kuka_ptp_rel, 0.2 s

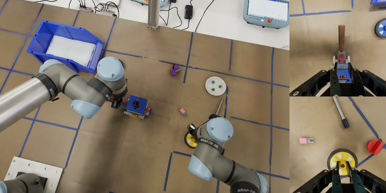R joints 75 -93 136 -134 -90 25, 387 -333 80, 0 0 -100, -64 -77 0, 22. L joints -113 -106 -100 -63 91 -109, 480 34 160, 1 0 -100, 100 -6 1, 31. Camera 256 -122 972, 30 7 -95, 22 -98 0

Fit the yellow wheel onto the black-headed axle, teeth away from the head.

R: PTP_REL {A1 0.00, A2 0.03, A3 0.03, A4 -0.05, A5 0.00, A6 0.00}
R: GRIP(0.4)
L: GRIP(31.4)
